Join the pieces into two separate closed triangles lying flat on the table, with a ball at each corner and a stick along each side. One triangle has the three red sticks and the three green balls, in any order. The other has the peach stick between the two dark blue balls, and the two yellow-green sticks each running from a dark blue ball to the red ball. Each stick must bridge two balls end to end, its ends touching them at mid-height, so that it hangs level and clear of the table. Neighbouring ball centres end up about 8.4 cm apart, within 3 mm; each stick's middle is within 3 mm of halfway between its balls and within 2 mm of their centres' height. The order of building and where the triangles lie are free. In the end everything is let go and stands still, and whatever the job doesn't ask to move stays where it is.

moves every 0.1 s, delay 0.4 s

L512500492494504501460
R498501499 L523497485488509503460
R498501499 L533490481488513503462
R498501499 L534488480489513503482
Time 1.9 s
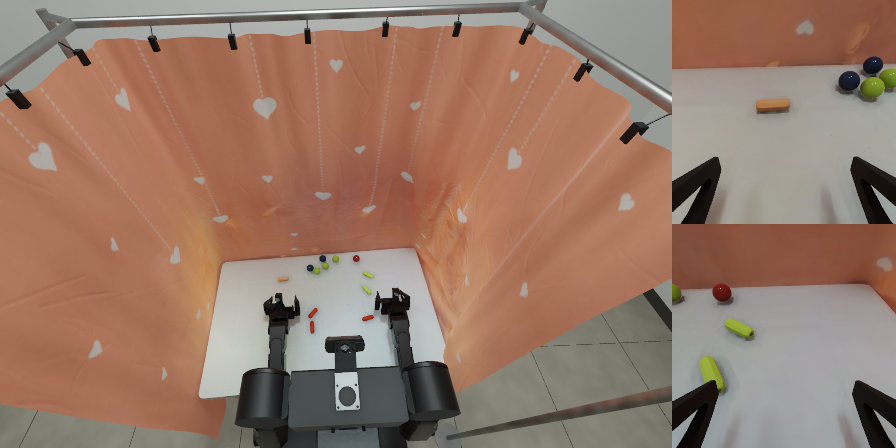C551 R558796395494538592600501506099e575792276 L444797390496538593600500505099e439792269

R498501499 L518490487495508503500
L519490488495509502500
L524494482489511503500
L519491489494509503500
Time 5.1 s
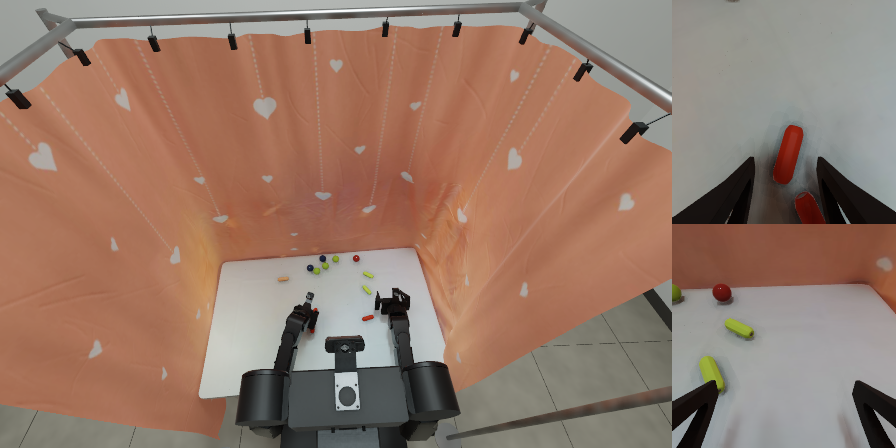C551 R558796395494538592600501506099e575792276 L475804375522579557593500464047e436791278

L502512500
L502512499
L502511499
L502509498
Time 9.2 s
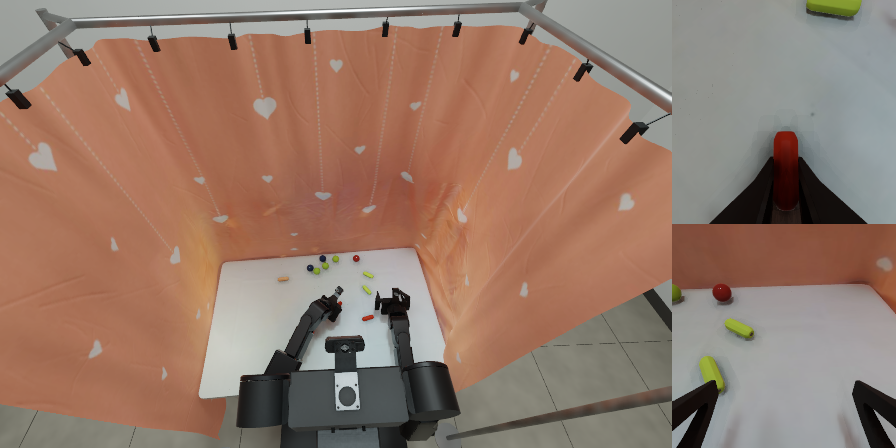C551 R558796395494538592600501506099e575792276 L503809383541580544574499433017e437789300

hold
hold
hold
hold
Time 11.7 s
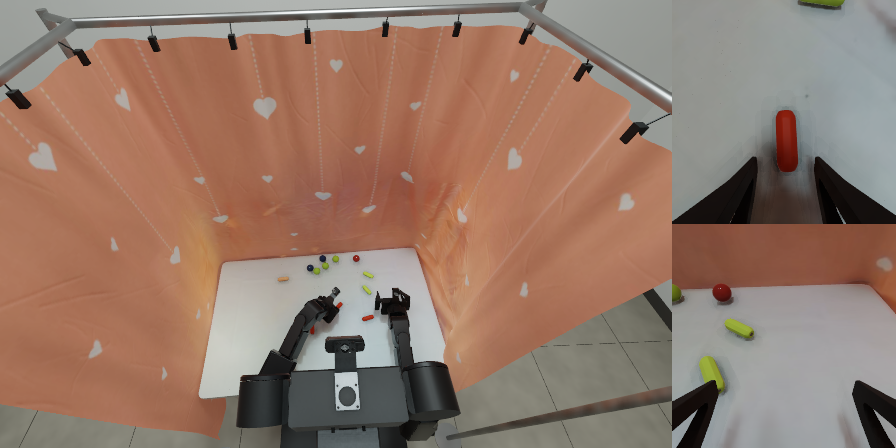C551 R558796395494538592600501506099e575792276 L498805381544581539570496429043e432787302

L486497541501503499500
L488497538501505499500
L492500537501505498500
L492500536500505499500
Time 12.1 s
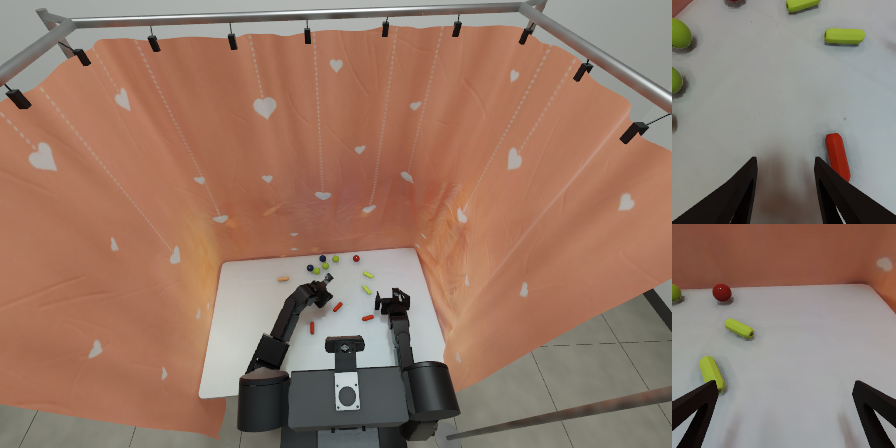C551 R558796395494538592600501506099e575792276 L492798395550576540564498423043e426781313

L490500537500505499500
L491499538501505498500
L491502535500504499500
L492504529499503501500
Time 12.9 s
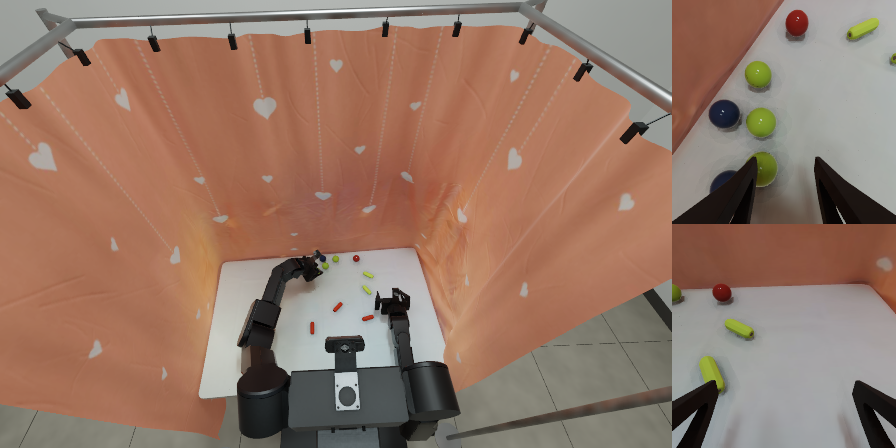C551 R558796395494538592600501506099e575792276 L483796422559572537553500415043e421763336

L514502509500503499500
L518501505500503499500
L519501503500503499500
L520502502501503499500
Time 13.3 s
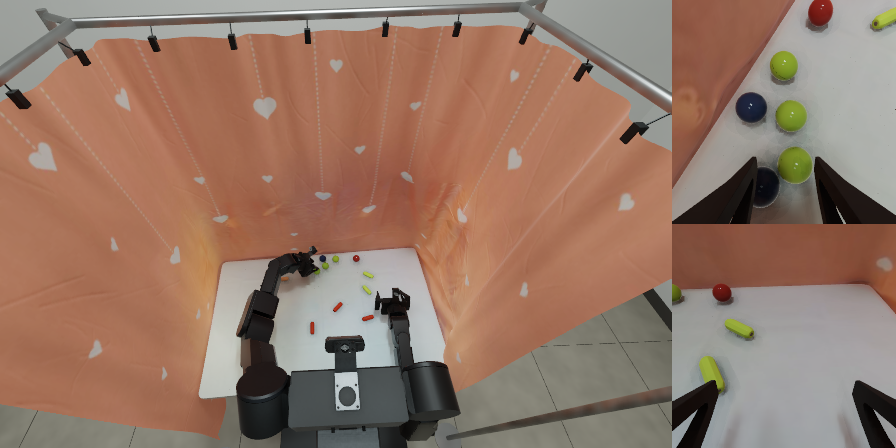C551 R558796395494538592600501506099e575792276 L477799430559573536552500415043e421756343

L520502501501503499500
L521501501501503499500
L519498501500503499500
L517498500
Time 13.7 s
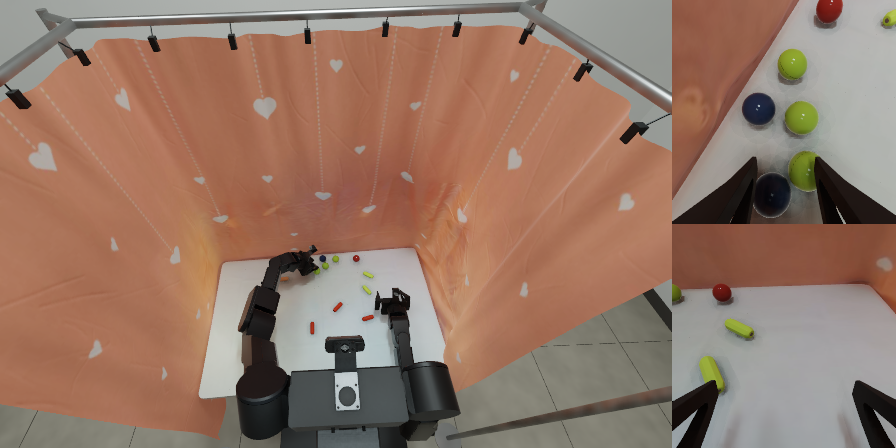C551 R558796395494538592600501506099e575792276 L477801432559573535552500414043e423753346

L516497499
L516497498
L516497498501503499500
L516497498501503499500
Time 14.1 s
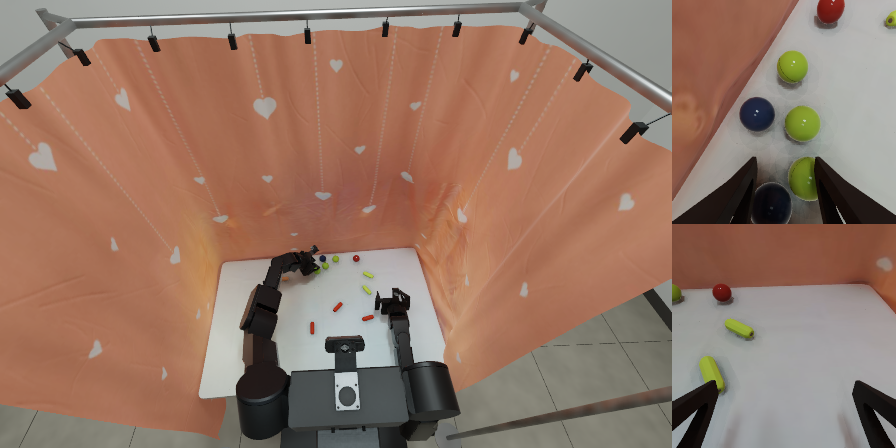C551 R558796395494538592600501506099e575792276 L478803433559572535551500414043e424753347

L513497499
L508497500
L503497501
L501497501
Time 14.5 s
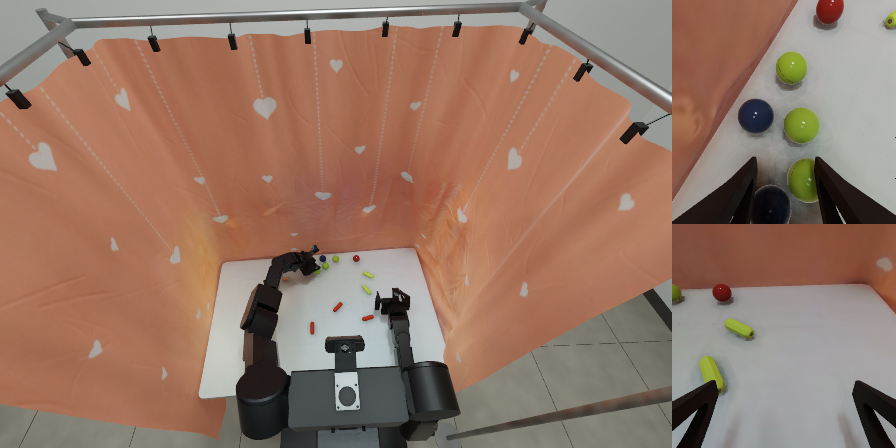C551 R558796395494538592600501506099e575792276 L480803433560572535551499414043e425752347

L501497501
hold
hold
hold
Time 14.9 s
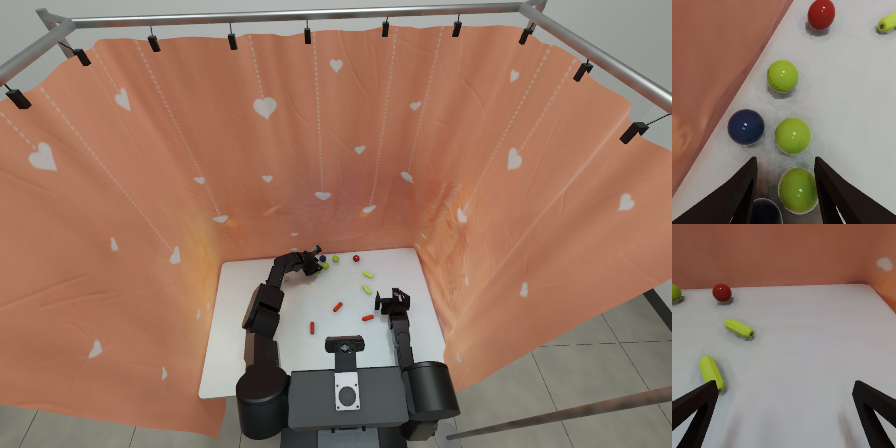C551 R558796395494538592600501506099e575792276 L482802433560572534550499413043e426753348

hold
R486500495498493499464 L503504500
R471499489495486498464 L506507500
R464498485495484497477 L510508500
R465498483496485496500 L510511500
R471500485496488498500 L506510500
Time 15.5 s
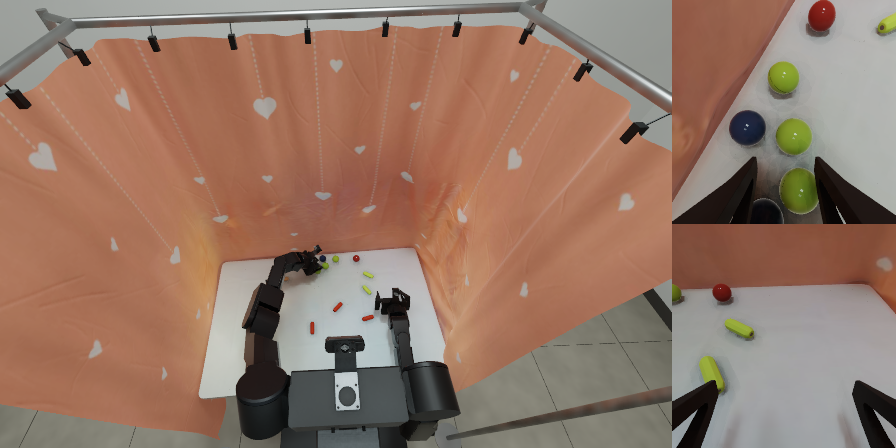C551 R557796395493538592600501507092e575792276 L482802433560572534549500413043e426752348

R470499486496488498500 L504509500
R468500485496487497500 L503509501
R464499485497487498500 L505509501
R464498485497488499500 L505509501
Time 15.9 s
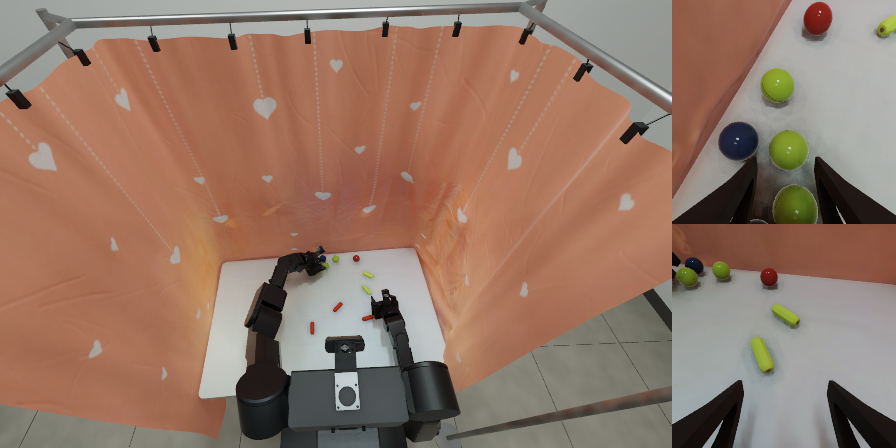C551 R544795390477545586596498526061e578791276 L486804433561572534548501413043e429752349

R464498485497489499500 L504508501
R461497485497489499500 L502508501
R474497490498493499500 L500506500
R472495491499493500500 L500505500
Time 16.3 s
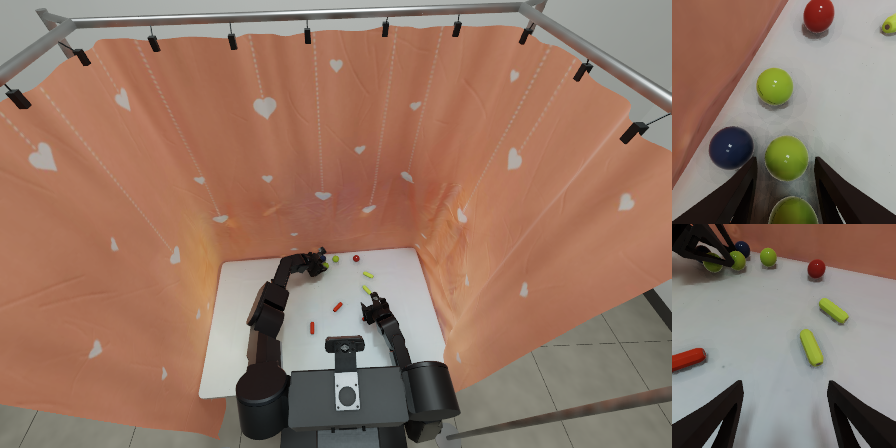C551 R532795384466551579591496542061e579791277 L488807434561572534549501413043e430752350

R468495489498492499500 L501505500
R460494487498491500500 L501505500
R471492493500494501500 L501504500
R474494493500494500500 L500503500
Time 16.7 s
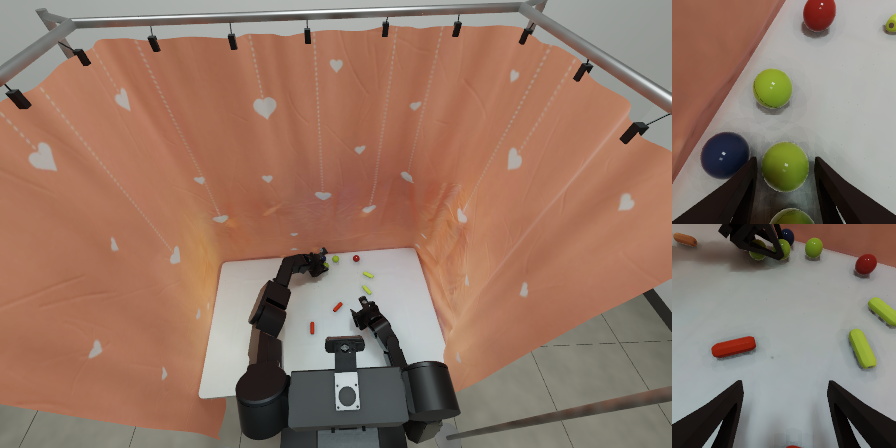C551 R521796378458556571585497553061e578792278 L489808434561572534549500413043e432751351

R470496491499494499500 L499502500
R460495487499492500500 L499502500
R470494492500494501500
R474496493500495500500
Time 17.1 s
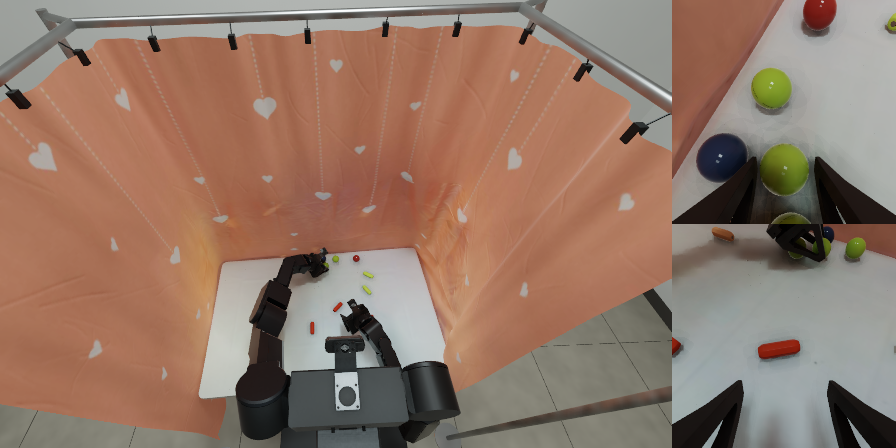C551 R511796373452558566580498560061e574792279 L489809434561572534549500413043e433751352

R471497491499495498500
R459496486498493500500
R470496492499495501500e493501512
R474502493499496499500e496500513
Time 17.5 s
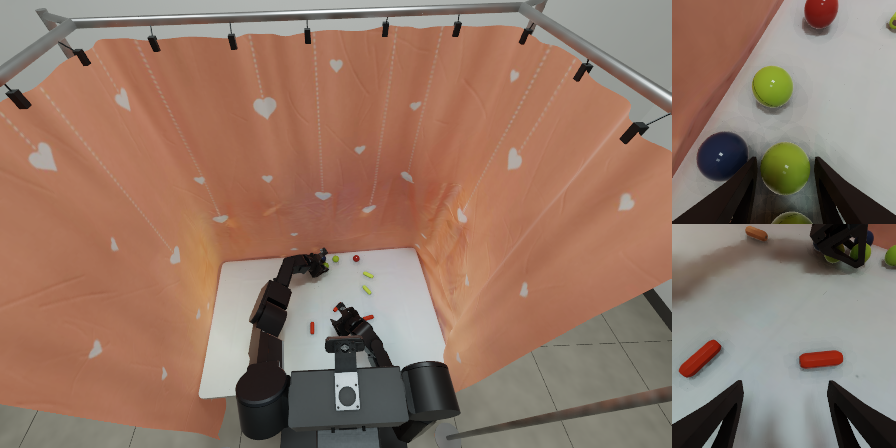C551 R500795368447560560575499566061e569793280 L489809434561572534549500413043e433751352

R471507491499495497500
R465509486497494498500
R467515491497495500500 L500501500500500500483
R475522496498495499500e499500515 L500501500500500500483
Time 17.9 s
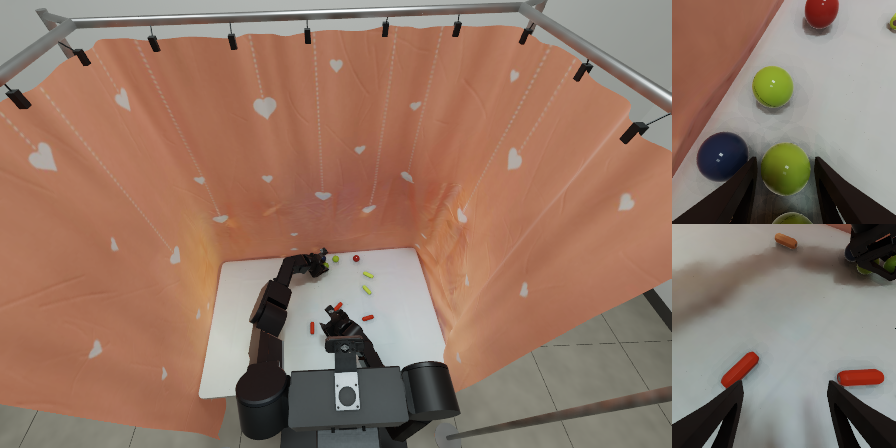C551 R489792364444561557571499571061e563794281 L489809434561572534549500413043e433751352

R487528500497497497500e508499516 L494488496502501501490
R493524502499497497500 L489474493504502501494
R498517502 L492475495506502498494
R499512499 L477482490510502501494
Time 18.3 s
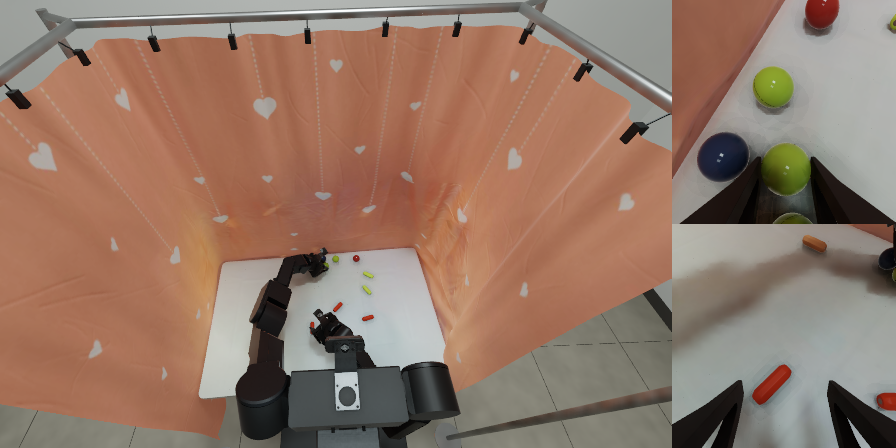C551 R478795360442562553567500575061e559794284 L489809434561572534549500413035e432751351

R499507499e508499510 L472483481512504503504
R500506499e509499511 L475485479512505502500
R500506500 L474489478513505503500
R500505500 L476490474515506503500
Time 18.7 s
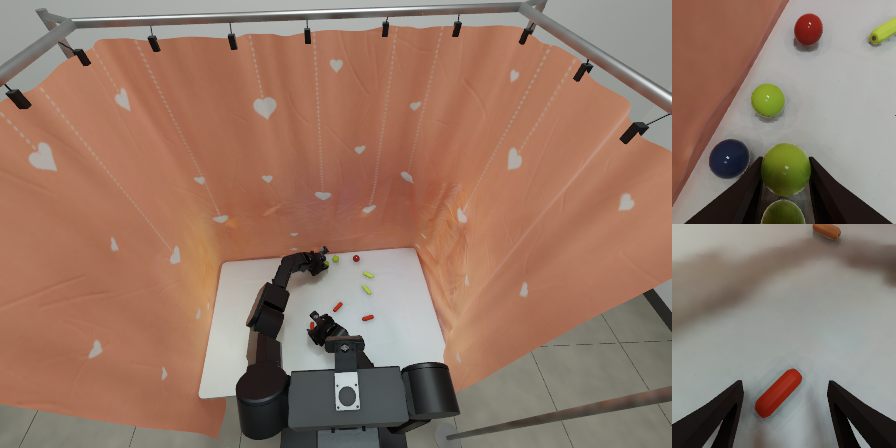C551 R475800361441563551565499576061e561794287 L489802433561571535546504411033e428753348

R500504500 L476496472512505502500
R500502501 L473499472512505503500
Re507499510 L473496472514506504500
Re508499511 L476495472512506503500
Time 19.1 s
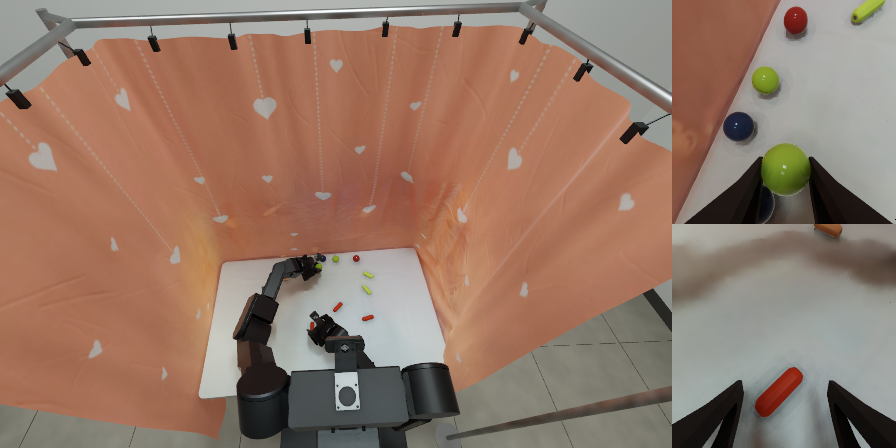C551 R475801361442563551565499576061e563794289 L481798425560568542540521411033e417758339

L475498470512505504500
L477497470513506504500
L478499468511506503500
L481500473507504503500
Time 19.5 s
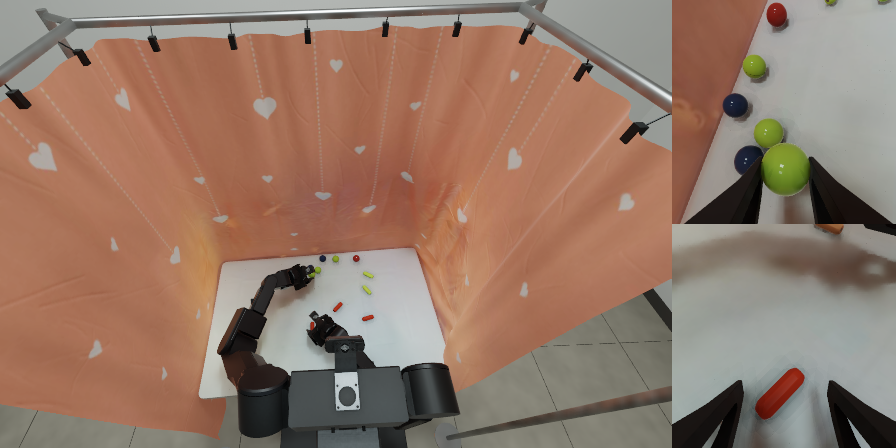C551 R475802361442564550565499576061e563794290 L472798416561563549532537413033e406760327

L487500476504503502500
Re505499507 L490499480504502501500
Re506499508 L489500483503502502500
L490500485502502502500
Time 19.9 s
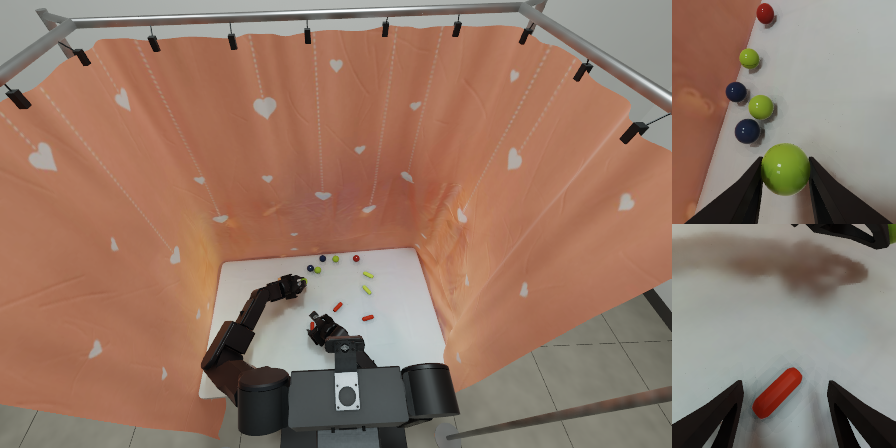C551 R475802361442564551565498576061e564793292 L465798407561557555525551418033e397760316

R501498502 L492498491
R500498501 L496500491
R500498501 L498503491
R500498501 L499504490
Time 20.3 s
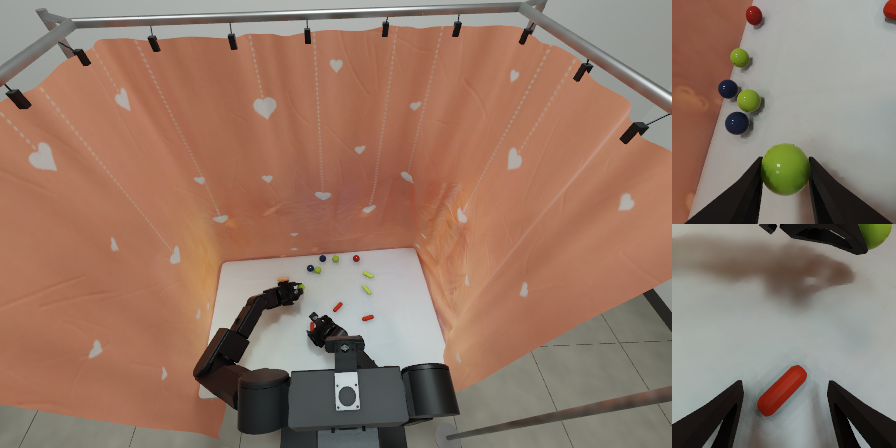C551 R475802360442564550564499577061e566793293 L462798401562556555523554419033e393759310

L501504490
L501503491
Re504499506 L501501492
Re504499506 L500500493
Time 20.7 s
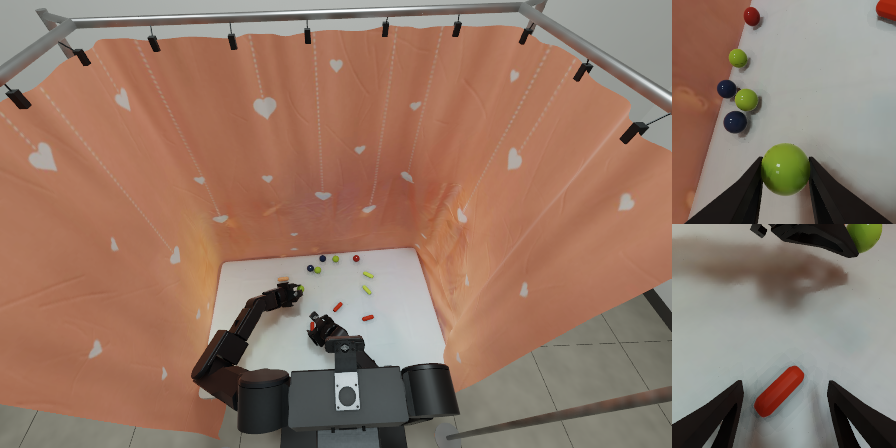C551 R475802361442564550565499576061e566793293 L462799399562556555522555420033e393759309

L500499494
L499500495
L499500495
L498500496
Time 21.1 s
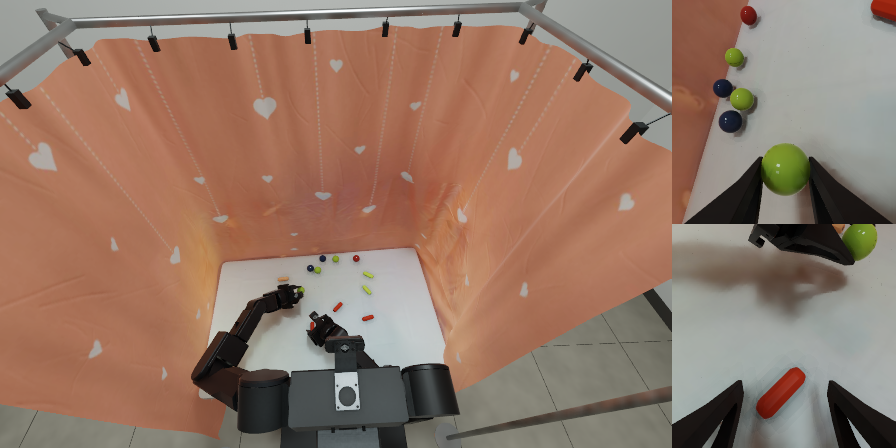C551 R475802361442564550565499576061e566793294 L463800398562556556522555420033e393759308

L498499498
L497499499
L497500500
hold
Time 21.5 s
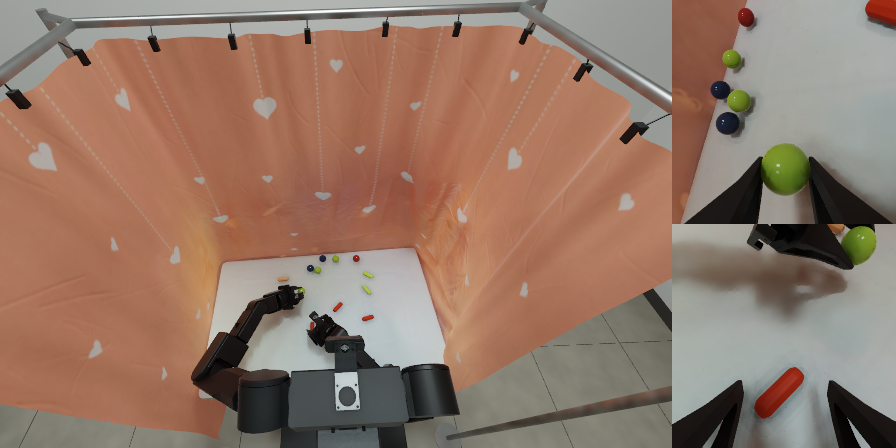C551 R475802361442564550564499576061e567793295 L463800397562556555522555420033e393760307

hold
hold
R499503499
R499506498
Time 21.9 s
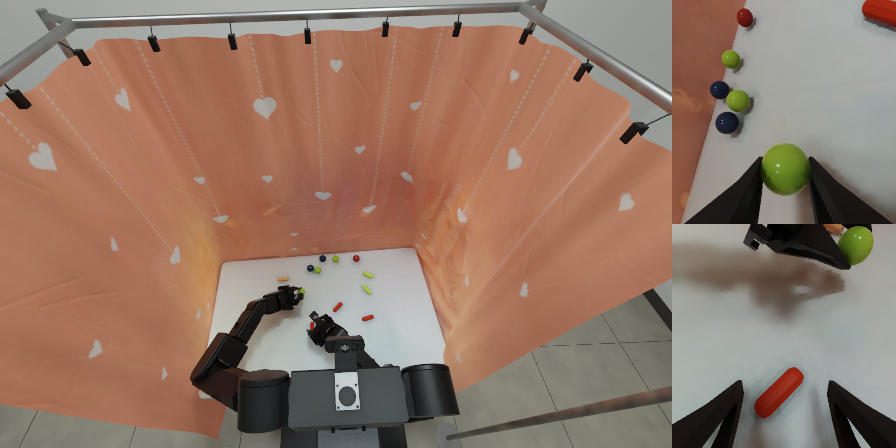C551 R475802361442564550565499576061e567793295 L463800397562556555521556420033e392759307

R498511498
R499514498
R500514497
R500514497
R499514497
R499516496498500498500
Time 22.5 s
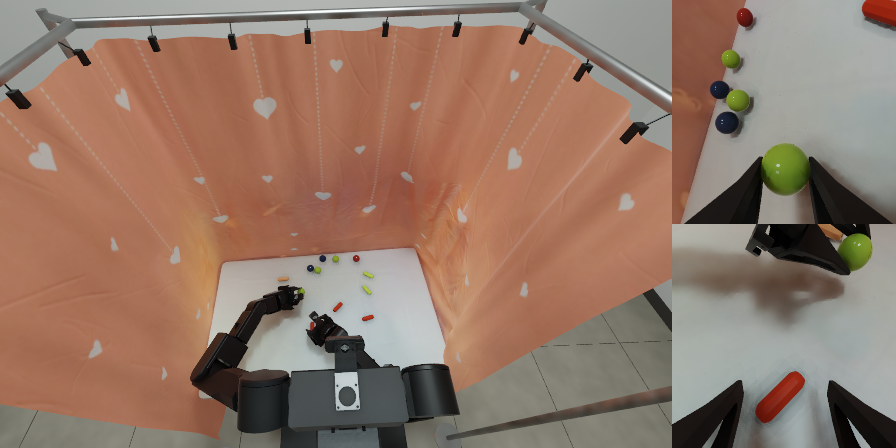C551 R474802361440562551564499576061e567793295 L463800397562556555521556420033e392759307

R499516496
R499515497
R500513497
R500511497
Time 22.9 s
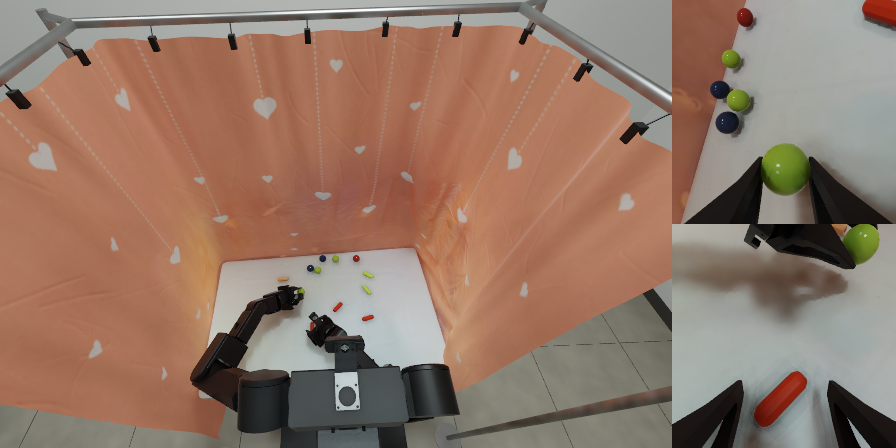C551 R474804361440562551564499577061e567793295 L463800397562556555521556420033e392759307

R500510497e502499502
R500509497e502499502
R500508498
R501506500
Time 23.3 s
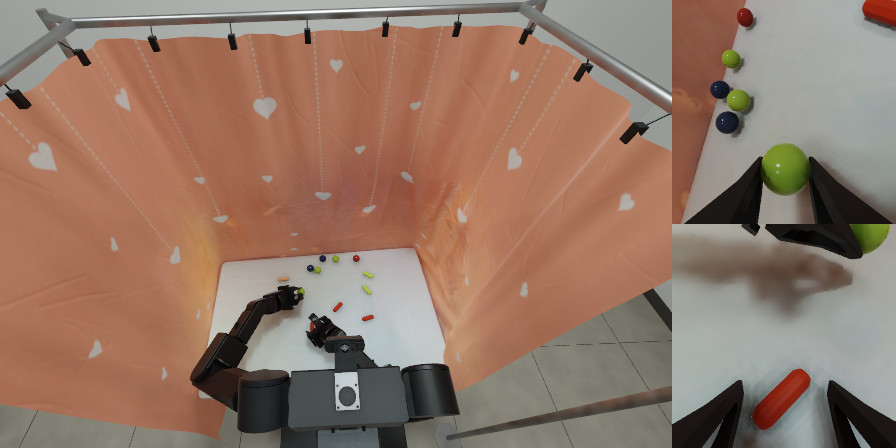C551 R474807361441562551564499577061e567793295 L463800397562556555521556420033e392759307

R500506500
R500506500
R500504500
R500501500499500500461
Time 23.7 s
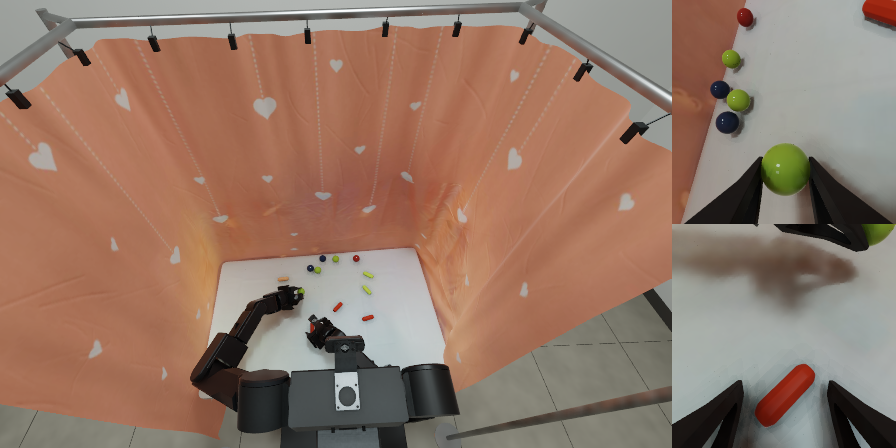C551 R474808360441563551564498577061e568793295 L463800397562556555521556420033e392759307

R499500500499500500461
R499500500500500501474
R500499501500500501495
hold
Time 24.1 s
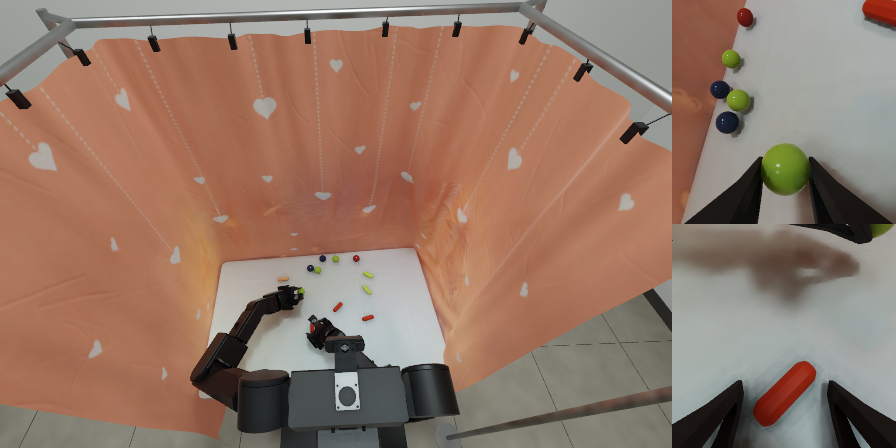C551 R474809360442564550564498576055e568793295 L463800397562556555521556420033e392759307

hold
hold
hold
hold
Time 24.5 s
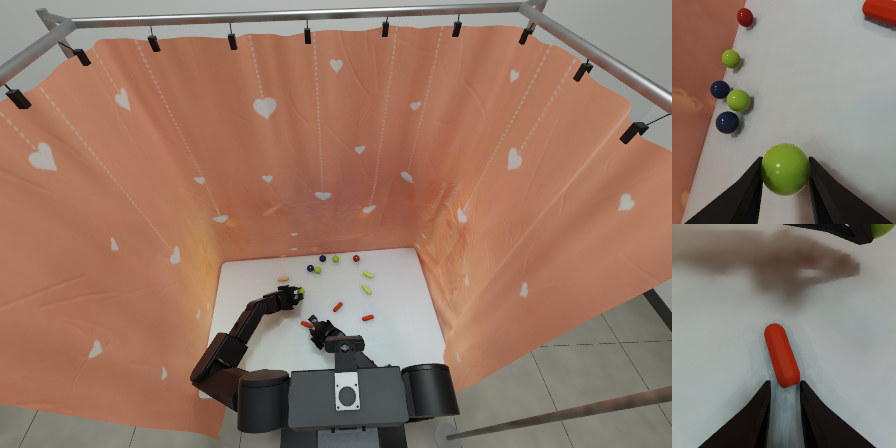C551 R474809360441564550564499577021e568793295 L463800397562556555521556420033e392759307

hold
hold
hold
R499500500500500500520
R500500500500500500520
R500500500500500500511
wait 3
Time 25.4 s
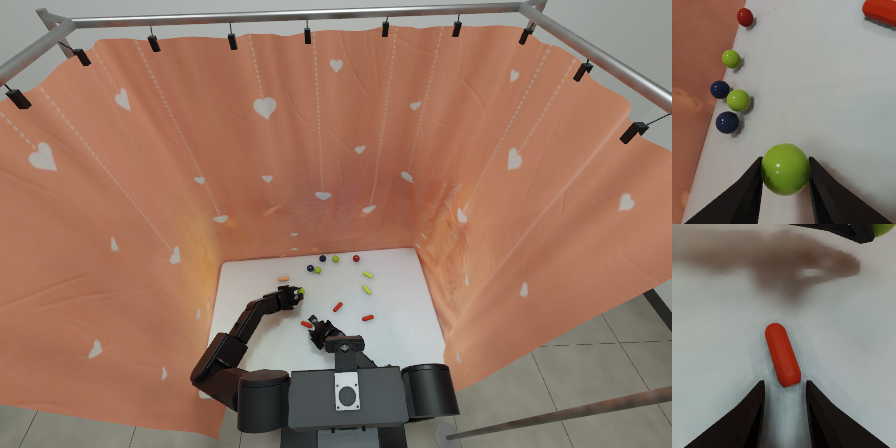C551 R474810360441564550564499577035e568793295 L463800397562556555521556420033e392759307

R500498500 L499496508
R500496500 L497491516
R496494503 L503502514
R491493506 L510514510
R487494510 L515521498
R485497512 L525518490497501498500
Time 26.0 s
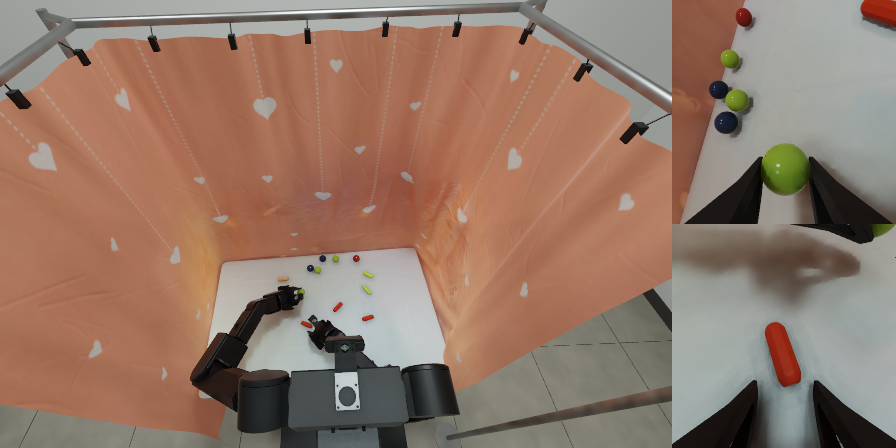C551 R474810360442564550564499577040e567793295 L462800397562557554520555419033e392759307

R488503510 L520511491
R491505507 L514504495
R495505504 L511501498
R496503503e501498510 L510501499
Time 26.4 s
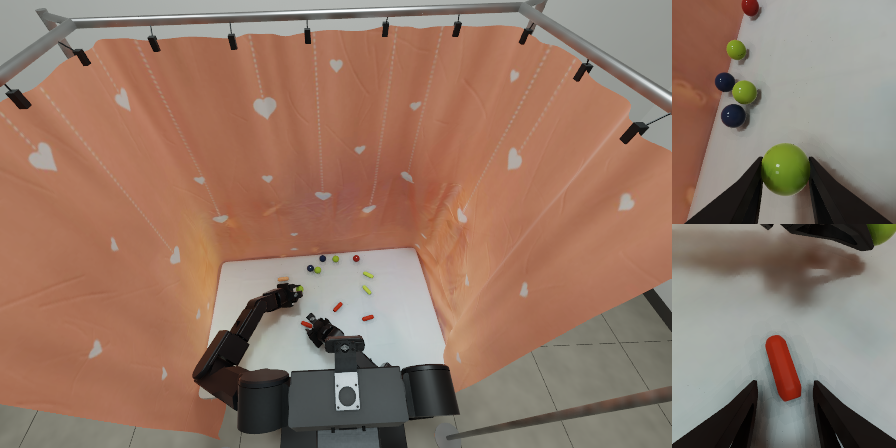C551 R471808362441564550564500577040e565793297 L462803400560556557522557421033e393760309

R498502502e503498510 L510501499
R497501500 L510501499
R502504500 L509500499
R502504499 L506499499
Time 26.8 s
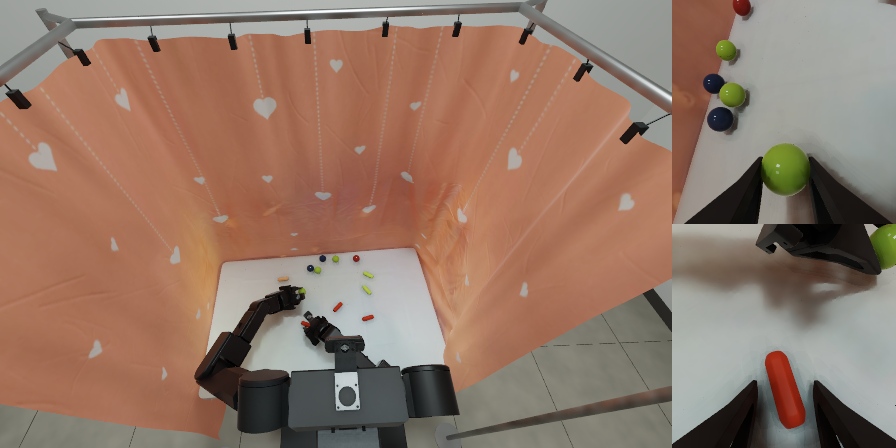C551 R469810364442564550565500576040e562792299 L463805399560557556522556420033e395761308

R502503499500500498469 L502499500
R502503499500500498469
R501502500500500499481
R501502500501500500493
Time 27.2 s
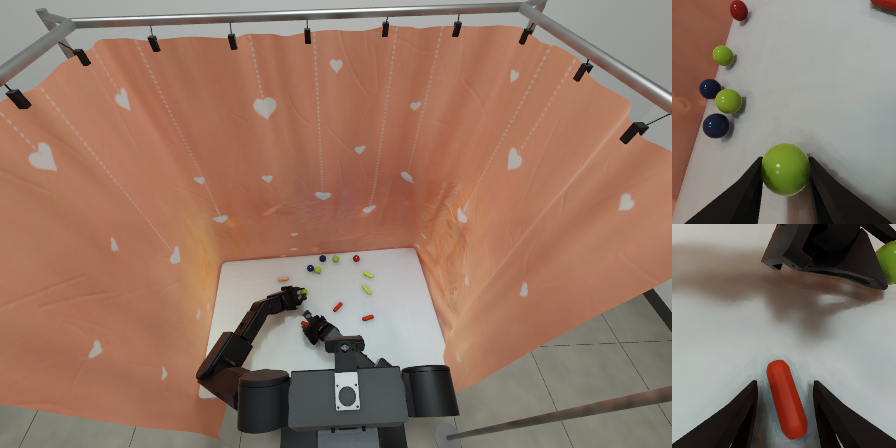C551 R467809364441563550565500576040e562792301 L465805399561556556522556420033e395762309

R501502500501500499493
R501502500499500499493
R502487498498499500490 L505500498
R504472497497498501490 L508500496
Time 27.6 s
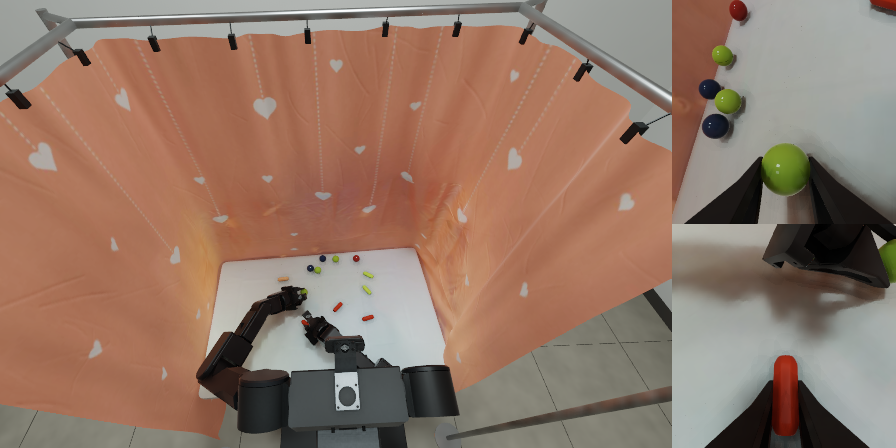C551 R467809364441564550565500576017e563792301 L465805399561556555522556420033e395762309

R502473500500499503490 L508499496
R509467513501497506490 L508499495
R519469519496495507490e521492524 L506500494
R527466528498497505490 L507501493
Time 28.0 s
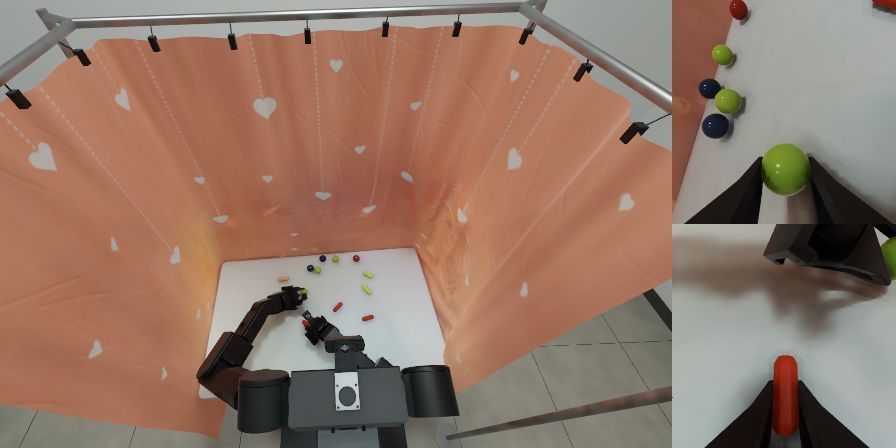C551 R468809363442567547564501577017e563792302 L466805399561557556522556420033e396762309

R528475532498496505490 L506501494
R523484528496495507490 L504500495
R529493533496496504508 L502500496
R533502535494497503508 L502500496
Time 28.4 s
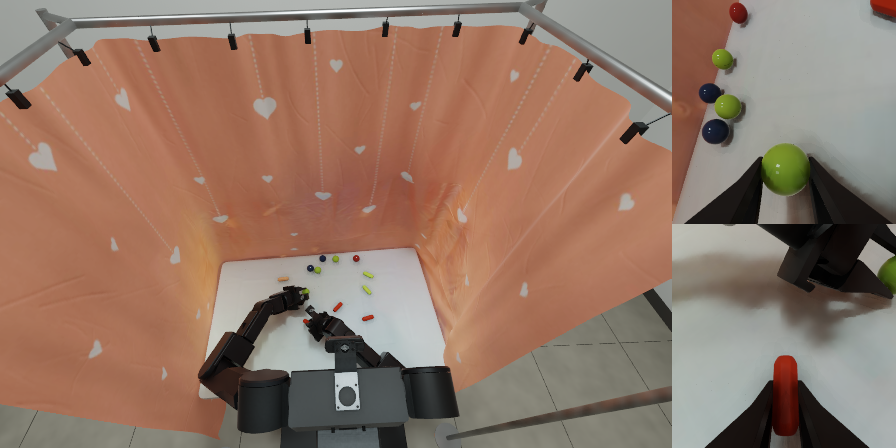C551 R472801364436568537558510581017e568790307 L468805399560556556522556420033e396763309

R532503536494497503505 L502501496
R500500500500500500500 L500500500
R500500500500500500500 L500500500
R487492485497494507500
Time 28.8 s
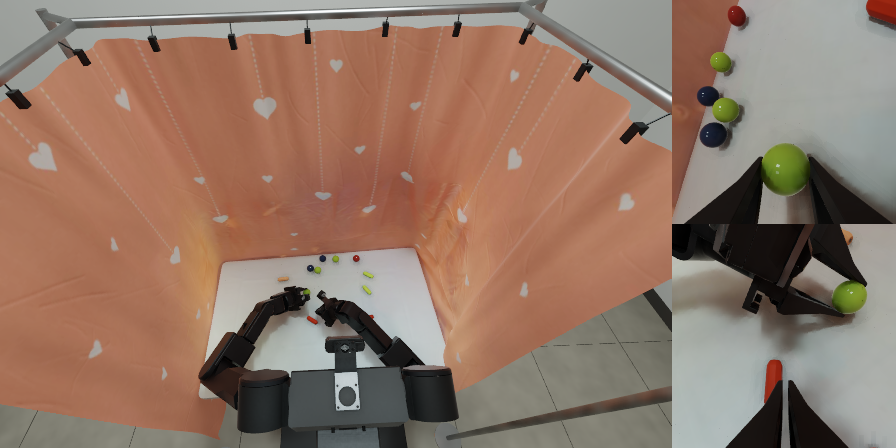C551 R480796374428564525547521586005e576785317 L469805398561556556522556420033e397763309

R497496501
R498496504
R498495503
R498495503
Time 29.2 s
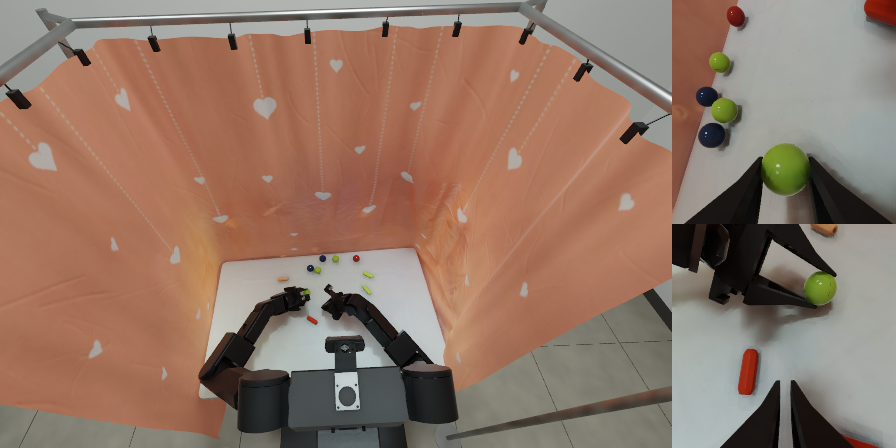C551 R485797377426565519545525586007e581783320 L469805398561556556522556420033e397763309

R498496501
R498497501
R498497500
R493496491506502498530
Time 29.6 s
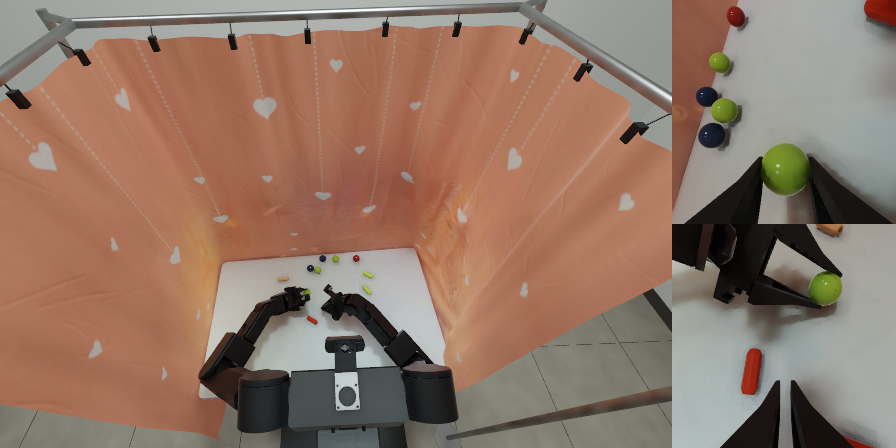C551 R485797377426565519544525586007e581783320 L469805398561556556522556420033e397763309

R487495481511504496530
R479493468511501498518
R477498463508499499500
R483498472507500499500
R490497482504500500500
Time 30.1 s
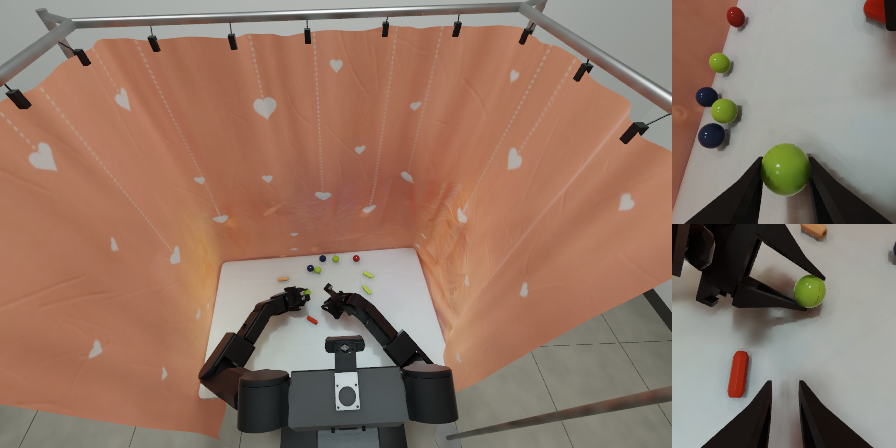C551 R486797380430566527549517585027e580783320 L469805398561556556522556420033e397763309

R490501485503499500500
R491505489504500499500
R491508487502500499500
R491509487501500499500
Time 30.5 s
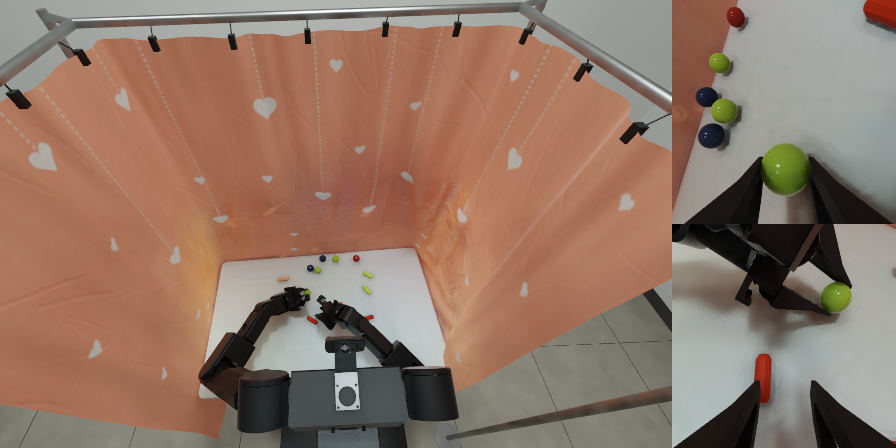C551 R480796371433565537552505585036e577787313 L469805398561556556522556420033e397763309

R493509491
R494510492
R496513494
R497513493
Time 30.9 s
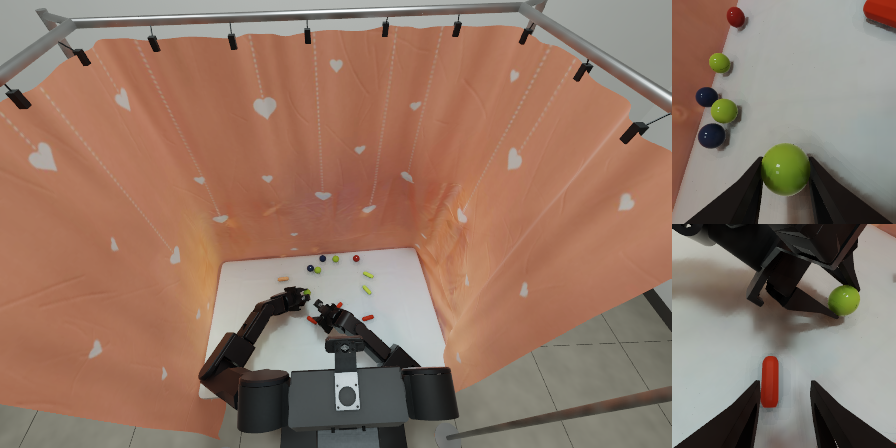C551 R478797370435563542553499585036e575788311 L469805398561556556522556420033e397763309

R498510493
R497507492
R497506492
R497506492
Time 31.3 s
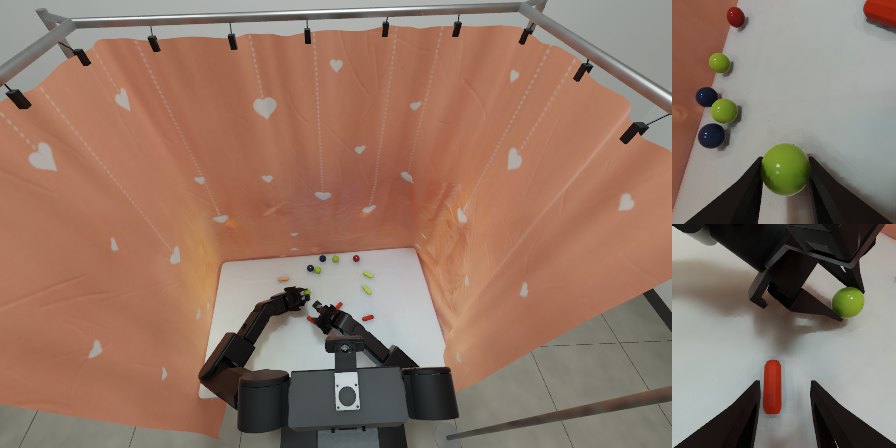C551 R477799370435562543554498584036e575788311 L469805398561556556522556420033e397763309

R497506492
R498505494
R499503497
hold
hold
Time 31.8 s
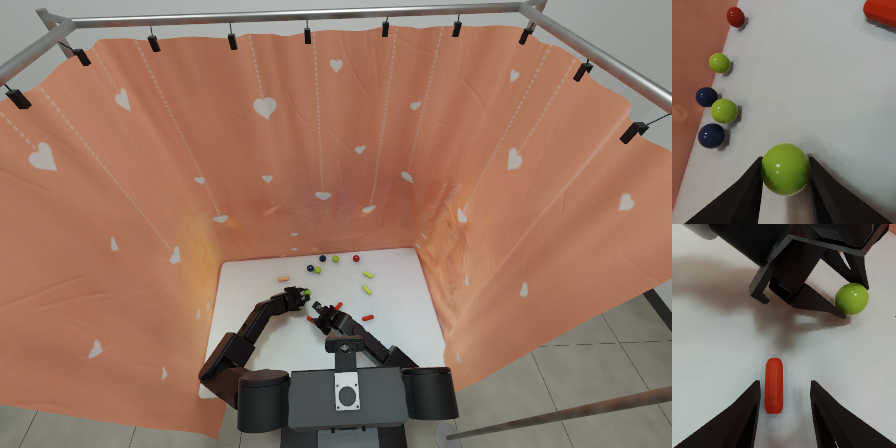C551 R477800369435563542553499585036e574788310 L469805398561556556522556420033e397763309

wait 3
R499503501
R497507501
R497511500
R498513499
R498514499
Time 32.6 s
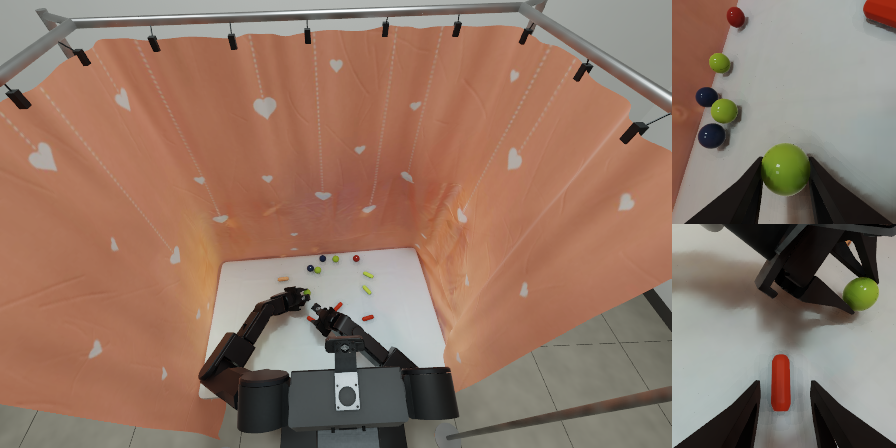C551 R476801368435563542553499585036e574788310 L469805398561556556522556420033e397763309

R499514500
R499512500
R499510500
R499507500 L498487501
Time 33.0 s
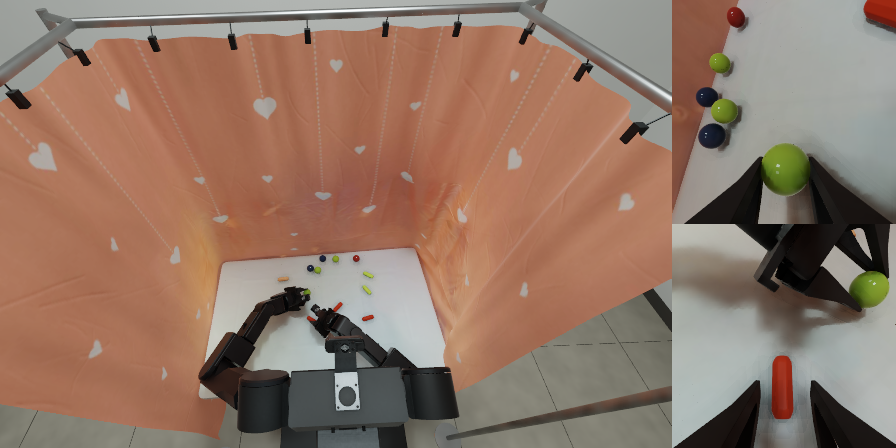C551 R475804368435563542553499585036e574789309 L469805398561556556522556420033e397763309

R499504500 L497475502
L485478510
L471487517504499501500
L474509511502497503500
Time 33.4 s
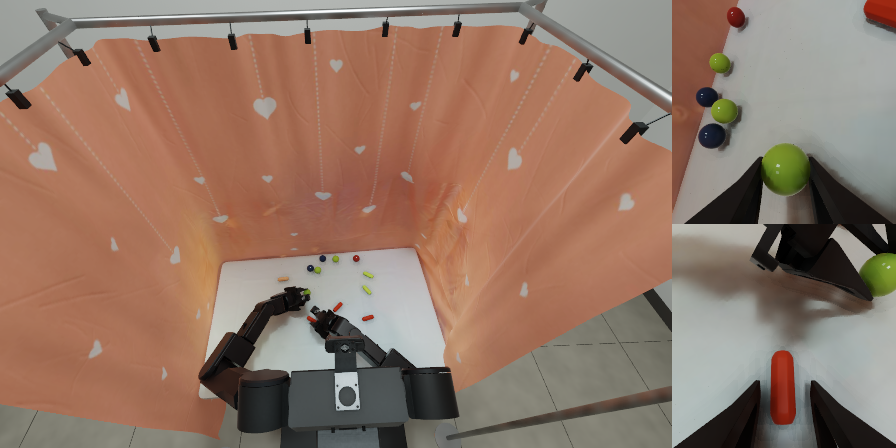C551 R475809368435563542553499585036e573789309 L469805397561557555522555419033e397763309

L487525504500497503500
L503523494
L508521489497499501500
R500500500500499500473 L514515487
